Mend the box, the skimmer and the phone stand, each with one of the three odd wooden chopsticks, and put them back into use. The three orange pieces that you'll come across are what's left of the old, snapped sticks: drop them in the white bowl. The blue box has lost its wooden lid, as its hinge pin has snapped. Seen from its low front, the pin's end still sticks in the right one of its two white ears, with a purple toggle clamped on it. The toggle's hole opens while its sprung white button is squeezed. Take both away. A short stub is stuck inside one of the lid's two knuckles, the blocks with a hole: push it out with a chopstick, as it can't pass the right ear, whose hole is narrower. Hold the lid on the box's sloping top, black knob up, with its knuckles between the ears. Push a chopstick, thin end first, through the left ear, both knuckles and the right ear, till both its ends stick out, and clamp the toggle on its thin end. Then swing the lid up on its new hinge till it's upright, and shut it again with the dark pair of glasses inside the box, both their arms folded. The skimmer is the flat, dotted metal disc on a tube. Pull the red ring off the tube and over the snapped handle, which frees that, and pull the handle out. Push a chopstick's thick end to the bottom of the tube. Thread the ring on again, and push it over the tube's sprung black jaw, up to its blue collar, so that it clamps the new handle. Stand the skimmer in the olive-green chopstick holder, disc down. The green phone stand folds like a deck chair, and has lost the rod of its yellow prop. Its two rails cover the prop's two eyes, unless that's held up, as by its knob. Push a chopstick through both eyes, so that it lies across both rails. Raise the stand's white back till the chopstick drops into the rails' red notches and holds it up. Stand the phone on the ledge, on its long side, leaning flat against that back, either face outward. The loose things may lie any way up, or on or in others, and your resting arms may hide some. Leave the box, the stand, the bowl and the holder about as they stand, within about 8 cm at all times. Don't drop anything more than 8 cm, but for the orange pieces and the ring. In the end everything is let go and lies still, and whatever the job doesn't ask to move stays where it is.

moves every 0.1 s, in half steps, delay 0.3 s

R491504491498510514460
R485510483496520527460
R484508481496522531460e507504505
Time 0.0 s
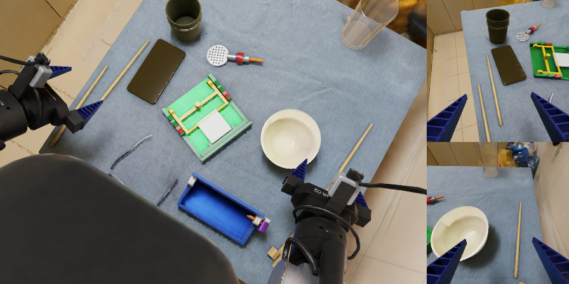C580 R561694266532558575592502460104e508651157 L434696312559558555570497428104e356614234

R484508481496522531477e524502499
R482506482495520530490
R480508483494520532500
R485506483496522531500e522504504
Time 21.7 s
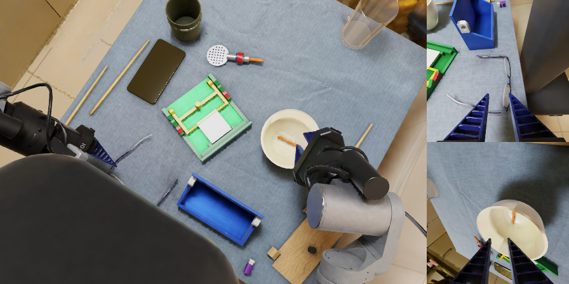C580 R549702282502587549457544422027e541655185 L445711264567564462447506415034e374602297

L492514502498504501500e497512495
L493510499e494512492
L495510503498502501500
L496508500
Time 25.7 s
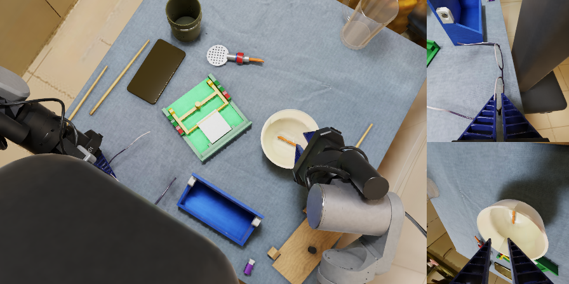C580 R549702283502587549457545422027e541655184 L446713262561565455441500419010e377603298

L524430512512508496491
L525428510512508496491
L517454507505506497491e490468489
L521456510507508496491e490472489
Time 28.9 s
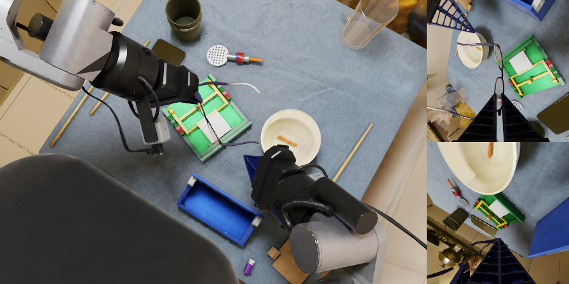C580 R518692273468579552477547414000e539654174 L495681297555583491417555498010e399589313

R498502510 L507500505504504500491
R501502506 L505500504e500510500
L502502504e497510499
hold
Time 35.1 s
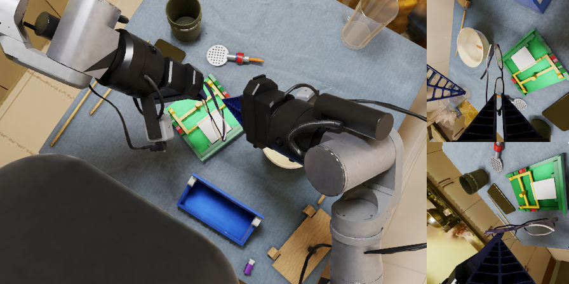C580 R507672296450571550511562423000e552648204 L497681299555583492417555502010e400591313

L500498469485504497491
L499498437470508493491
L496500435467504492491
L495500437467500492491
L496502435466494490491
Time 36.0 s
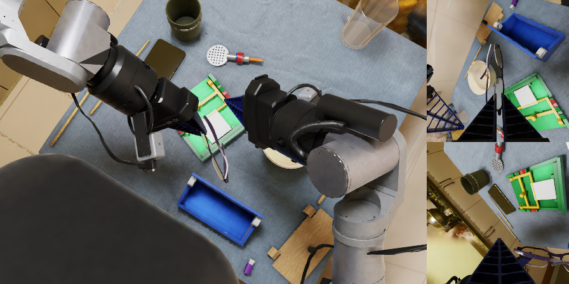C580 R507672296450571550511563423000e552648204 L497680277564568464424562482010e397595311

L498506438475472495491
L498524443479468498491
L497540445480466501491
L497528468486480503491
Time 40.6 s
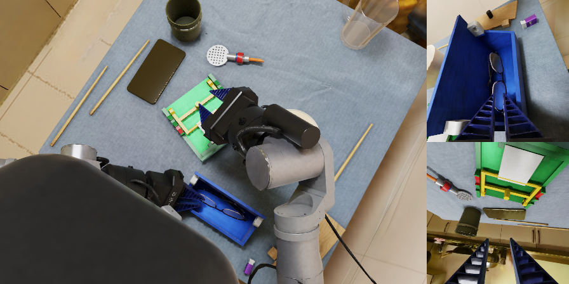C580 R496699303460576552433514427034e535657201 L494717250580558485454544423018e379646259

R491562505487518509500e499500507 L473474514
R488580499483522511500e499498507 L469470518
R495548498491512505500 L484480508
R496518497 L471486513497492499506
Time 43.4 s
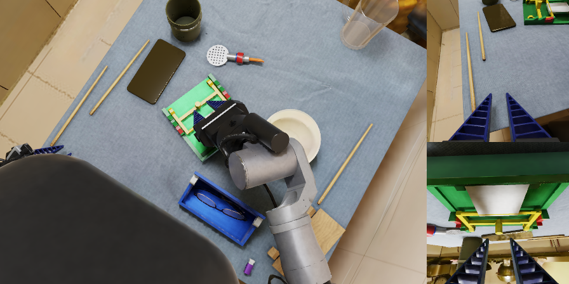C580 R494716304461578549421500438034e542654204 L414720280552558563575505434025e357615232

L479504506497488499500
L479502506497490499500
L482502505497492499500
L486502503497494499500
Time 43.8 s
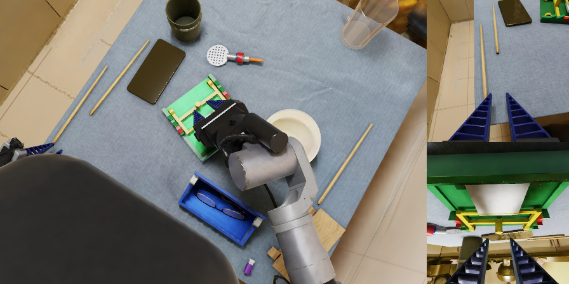C580 R494716304461578549421500438034e543653204 L409721282546559567581503441025e357614231

L487502502497494499500
L488502504
L488502504498496501500
L488502504498494501500
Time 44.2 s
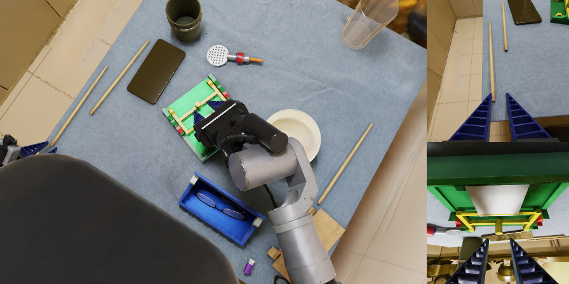C580 R494716304461578549421500438034e543653204 L406721283544559568584501445025e357614231

L494500501
hold
Re509496504
Re509496504
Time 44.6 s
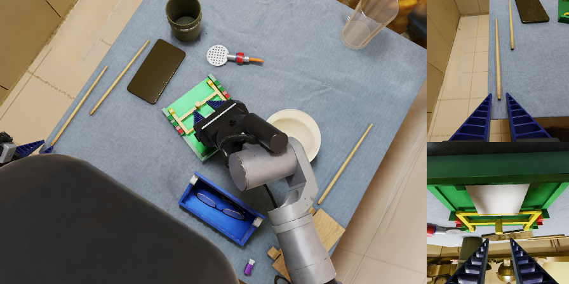C580 R494716304461578549421500438034e544653204 L404721284541560569585501448025e357613230

hold
hold
hold
L505508509
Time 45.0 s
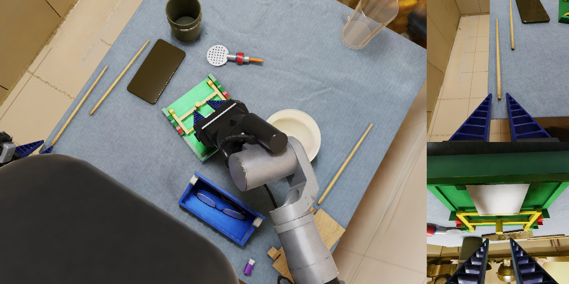C580 R494716304461578549421500438034e544652205 L404721284541560568585501448025e357614230

L508514516
L510514520
L507512514499500498500
L508510512
L506508508
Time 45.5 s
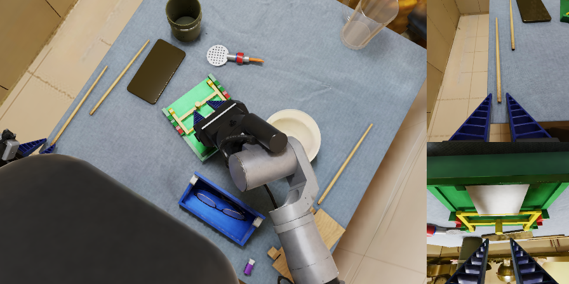C580 R494716304461578549421500438034e544652205 L406724286542560568585500448025e357615231

L505506504
L503506505
L504506507
L505506509
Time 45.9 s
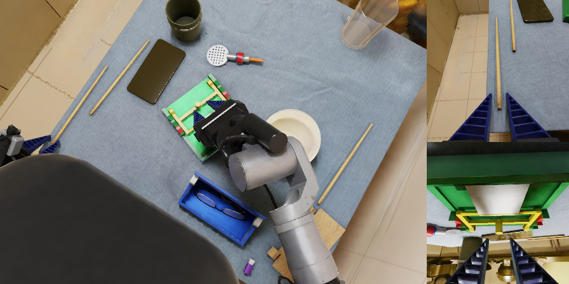C580 R494716304461578549421500438034e544652205 L407725288542560568585499448025e358617232

L505506509
L503504505500498500475
L501502502500498500475
L502500499500500500488
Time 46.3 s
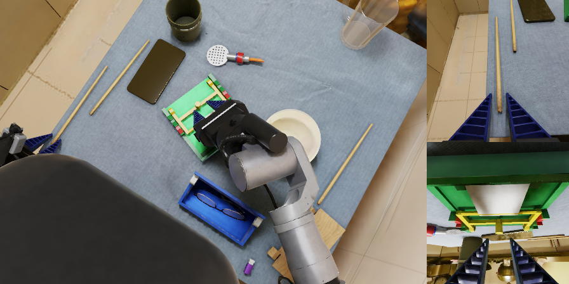C580 R494716304461578549421500438034e544652205 L407726289542560568585500448018e358618232

L502500499500500500494
L502500499500500500494
L500500500500500500494
hold
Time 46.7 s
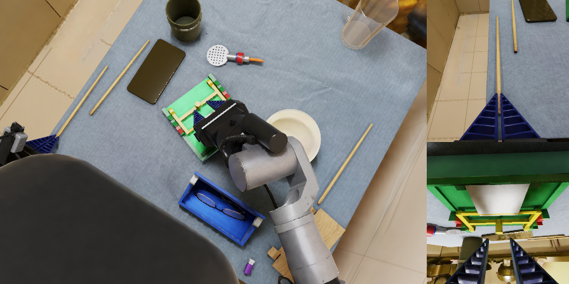C580 R494716304461578549421500438034e544652205 L408726289541560568586500448007e359619232

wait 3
R495510507
R490518512
R488520511501498502500
R491516509
R495514507
R495510507
R496510505
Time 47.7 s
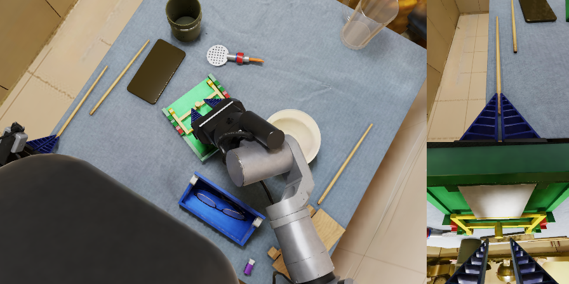C580 R492720306461578549422499438034e542652207 L407726289541560568586500448007e359619232

R494510505
R494510505
R496506505e506494512
R497504504500500500466e509494509
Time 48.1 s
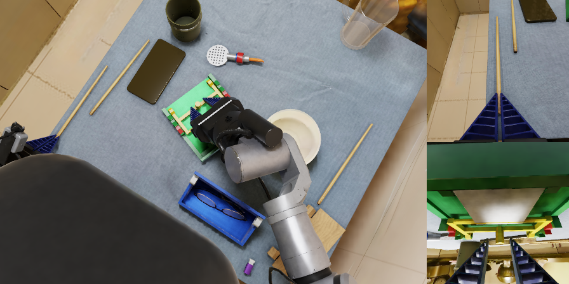C580 R491722307461578549421499438034e542652209 L407726289541560568586500448007e359619232

R500502500500500500466
R499502498500500500480
R499500498500500500488
R499500498500500500488
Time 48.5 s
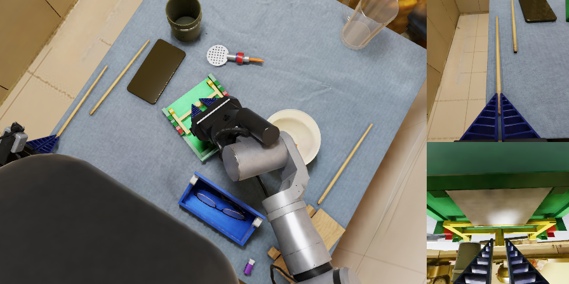C580 R490722308460577549422499438013e542652210 L407726289541560568586500448007e359619232

R500500500500500500488
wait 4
R503482496496500497490 L502474499
R504462494492500493490 L504448498
R509450491492500493490 L528450479498508496494
R514450488495498494490 L547464460496516493494
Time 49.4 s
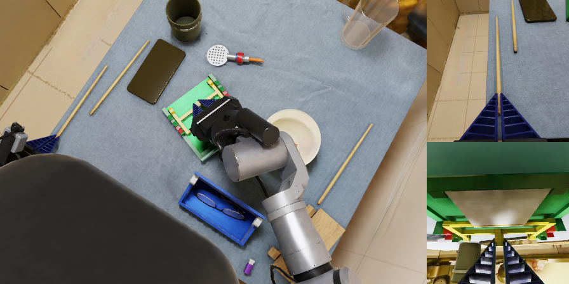C580 R491721307462580547421499438013e543651210 L407723289541561568585500448007e358616231

R510470493 L534482469497512495494
R512480492498500496490 L535492468495510496494
R516482483495500496490 L548494458495516494494
R518482482495500496490 L554494452494516492494e496500518
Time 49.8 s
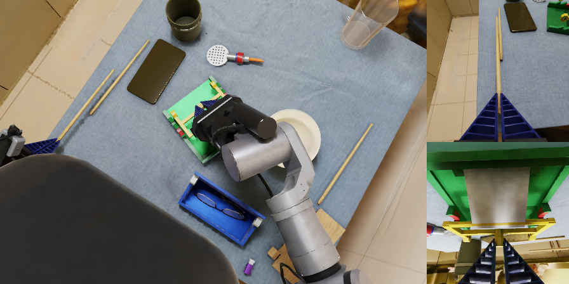C580 R493714305465583544422499438013e546650210 L413717284548561564581497442007e356611232

R511490490 L551492456495516494494
R504496498 L555490454495518491494
L551492456496516493494
L530496476498510496494
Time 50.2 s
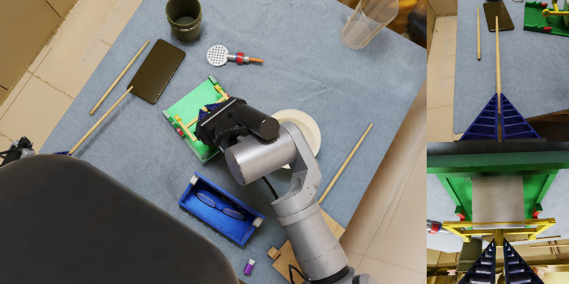C580 R495711301467585541422499438013e548649209 L422716275556561556574492434007e355610234

L528496481497508495494
L528496479497508495494
L527496477496508497494
L522496482496506497494
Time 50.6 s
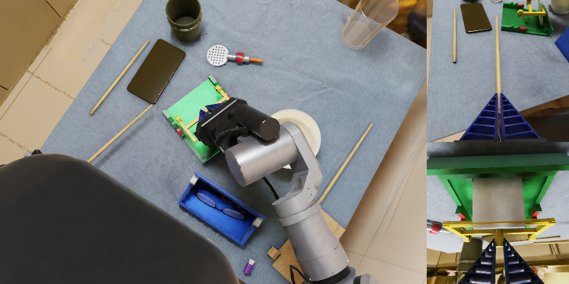C580 R495711301467585541422499438013e548649209 L430715268564560548567487427007e355611235

L520496487498504496494
L516498487499504498494
L515496490499504498494
L513496491
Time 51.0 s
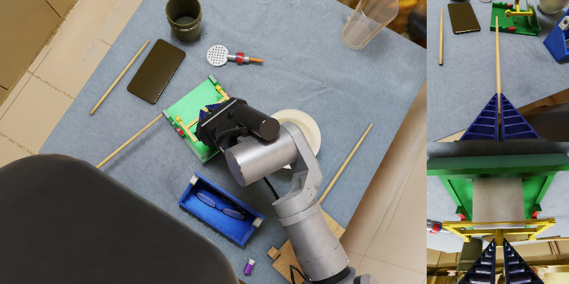C580 R495711301467585541422500438013e548649209 L433714265566560545564485425007e355612235

L512498492499504498494
L512498494e500504509
L512498494499504498494
L511496495
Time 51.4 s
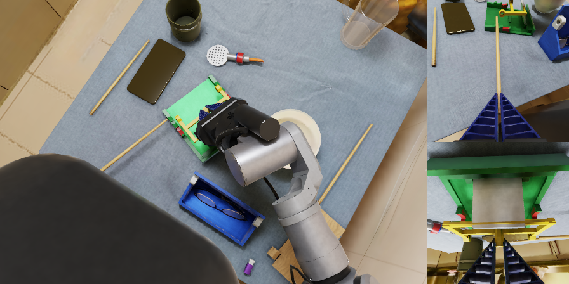C580 R495711301467585541422500438013e548649209 L435714263568560543562484423007e355612236

L506496499
L504498500
hold
hold
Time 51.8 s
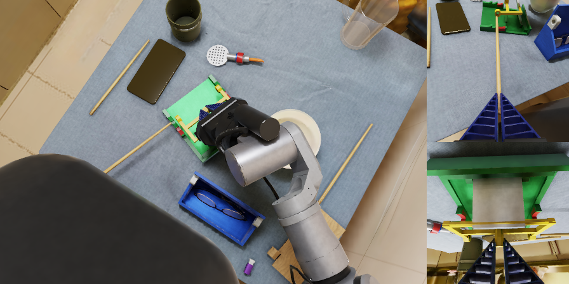C580 R495711301467585541422500438013e548649209 L436714262569560542561484423007e355612237

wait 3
L505500497499498498494
L506502495
L513502503
L515502512
L511498512
L508498512
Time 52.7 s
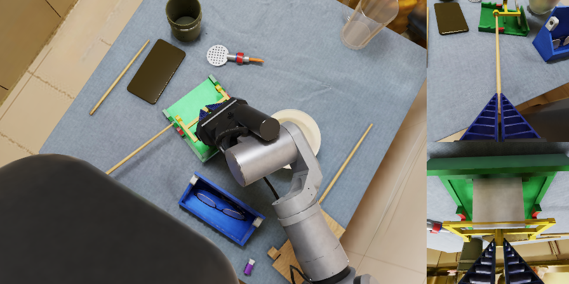C580 R495711301467585541422500438013e548649209 L438714262569560541561483423007e356613236

L510500511
L513498512
L506498508
L505500506
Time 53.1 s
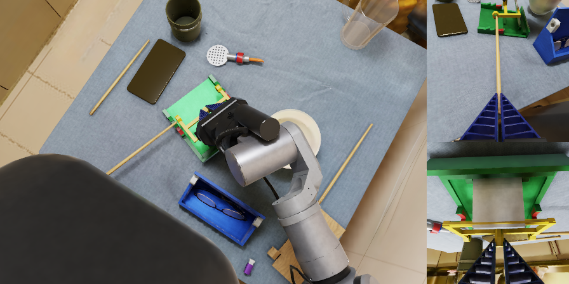C580 R495711301467585541422500438013e548649209 L440714264569559542561483423007e356614235

L506500508
L509500509
L509498509
L506498508
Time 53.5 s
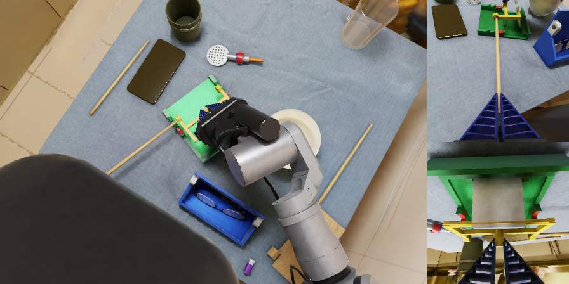C580 R496711301467585541422500438013e548649209 L442714265569559542561483423007e357615234

L503498505
hold
hold
hold
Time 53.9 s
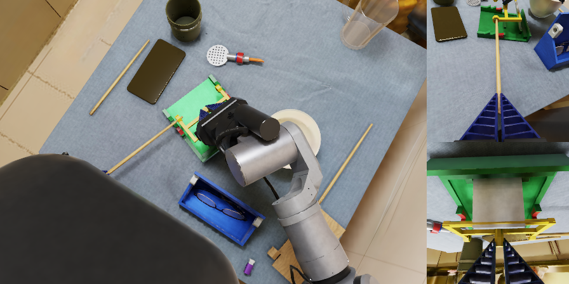C580 R496711301467585541422500438013e548649209 L443714266569559542561483423007e357616233

L499502503
L500502504
L514502515
L529502526
L536498531
L535498529
L533498530
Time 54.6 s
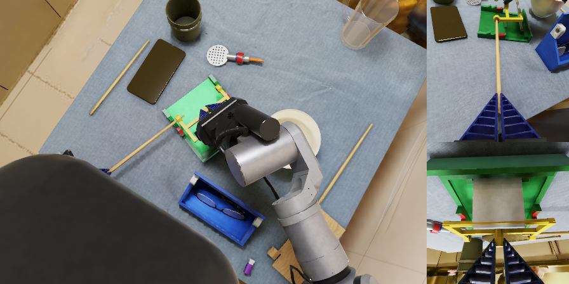C580 R496711301467585541422500438013e548649209 L447715269569559541561483423007e360619228

L534498532e573540397
L527498531e570538426
L521498528
L517500520
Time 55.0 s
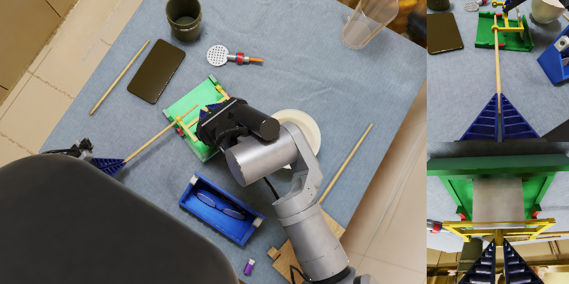C580 R496711301467585541422500438013e548649209 L454715274569559541561482423007e368624217

L512498514
L510498511
L513500512
L513498512
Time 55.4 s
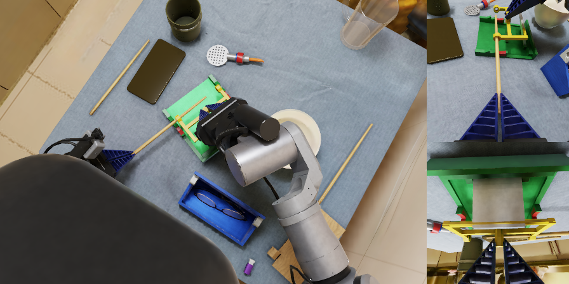C580 R496711301467585541422500438013e548649209 L457715277569559542562482423007e377630208

L510498511
L509500509
L509500509
L508500507e498506510
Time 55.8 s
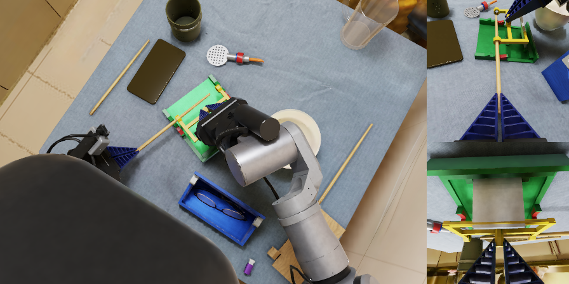C580 R496711301467585541422500438013e548649209 L459715279569559542562482423007e379632207

L505500506e495504512
L505498504
hold
hold
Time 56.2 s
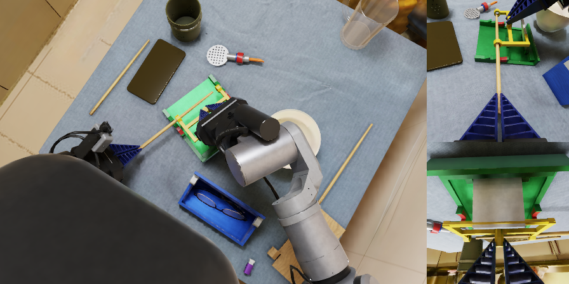C580 R496711301467585541422500438013e548649209 L461715280569559542562482423007e380633208

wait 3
L503498501499502503494
L510498506
L515500512
L509500509e499508512
